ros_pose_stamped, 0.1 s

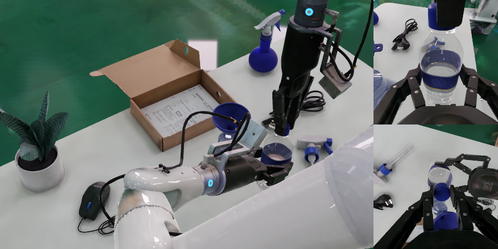R 343 -57 230, -10 18 -98, -15 97 20, 30. L 338 -46 137, 6 -89 -45, -99 -11 8, 64. Camera -162 590 1050, 56 -42 -72, -61 -79 0
right_pose: {position: {x: 0.3429, y: -0.0571, z: 0.2304}, orientation: {x: 0.080, y: -0.991, z: -0.095, w: 0.045}}
right_gripper: {position: 0.0298}
left_pose: {position: {x: 0.3381, y: -0.0460, z: 0.1369}, orientation: {x: 0.650, y: -0.551, z: 0.366, w: 0.374}}
left_gripper: {position: 0.0640}

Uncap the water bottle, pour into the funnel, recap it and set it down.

right_pose: {position: {x: 0.3448, y: -0.0568, z: 0.2353}, orientation: {x: 0.144, y: -0.984, z: -0.099, w: 0.038}}
right_gripper: {position: 0.0000}
left_pose: {position: {x: 0.3375, y: -0.0469, z: 0.1378}, orientation: {x: 0.649, y: -0.551, z: 0.366, w: 0.376}}
left_gripper: {position: 0.0243}
